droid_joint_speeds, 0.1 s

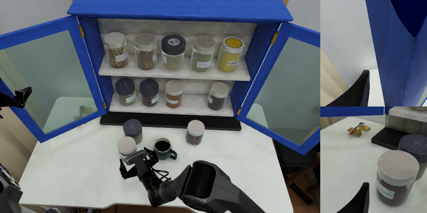R joints 68 138 -63 45 -53 -16, 292 120 152, 78 49 -38, 53 -85 0, 99. L joints 53 83 -65 -75 53 102, 372 492 454, 92 -9 -39, -15 -98 -13, 99. Camera -90 4 965, 62 2 -79, 4 -100 0

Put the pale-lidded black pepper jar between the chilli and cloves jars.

[-0.12, 0.42, -0.45, -0.17, 0.01, 0.00, 0.00, 0.00, 0.00, 0.00, 0.00, 0.00, 0.00, 0.00]
